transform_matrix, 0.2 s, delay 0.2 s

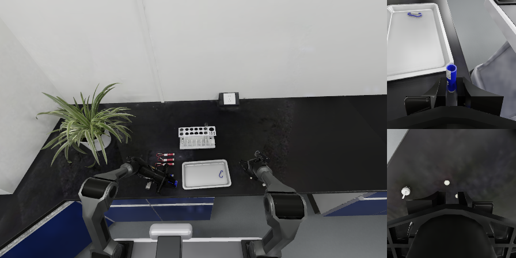R 348 -348 40, 26 -19 -95, 70 71 6, 19. L 294 71 46, -16 -74 -65, -98 17 6, 12. Camera -56 -58 921, 63 2 -77, 0 -100 -3
right matrix: -0.659 0.705 0.262 0.348 0.682 0.707 -0.185 -0.348 -0.316 0.057 -0.947 0.040; gripper: 0.019
left matrix: -0.066 -0.985 -0.162 0.294 -0.649 0.165 -0.743 0.071 0.758 0.056 -0.650 0.046; gripper: 0.012

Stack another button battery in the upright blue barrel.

right matrix: -0.669 0.708 0.228 0.346 0.684 0.706 -0.186 -0.348 -0.292 0.031 -0.956 0.027; gripper: 0.020
left gripper: 0.000
